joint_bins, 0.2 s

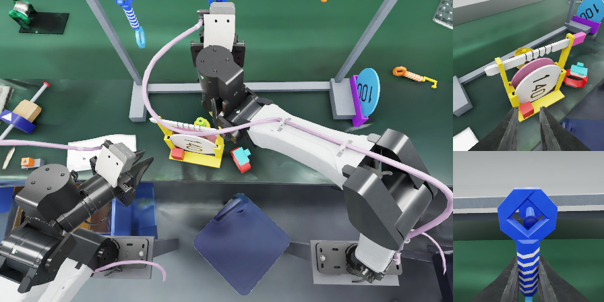R joints 49 117 84 33 48 1, 467 34 291, 100 2 0, 2 -100 -2, 16. L joints -18 22 21 -26 19 10, 202 191 188, 71 -56 -43, -62 -78 -1, 20. Camera 55 3 715, 30 2 -95, 2 -100 -2

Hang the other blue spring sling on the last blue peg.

128 128 128 128 128 128 0 128 128 128 128 128 128 56
